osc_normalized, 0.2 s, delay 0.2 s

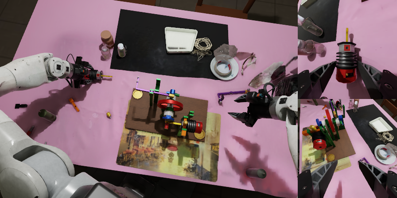R 519 -176 206, -2 54 -84, 100 5 1, 56. L 381 484 32, 45 -20 -87, -84 -42 -34, 54. Camera 152 -5 960, 28 17 -95, 53 -85 0

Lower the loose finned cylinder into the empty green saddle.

[0.000, 0.000, 0.000, 0.000, 0.000, 0.000, -0.39, 0.001, 0.008, 0.000, 0.007, 0.004, 0.004, -0.73]
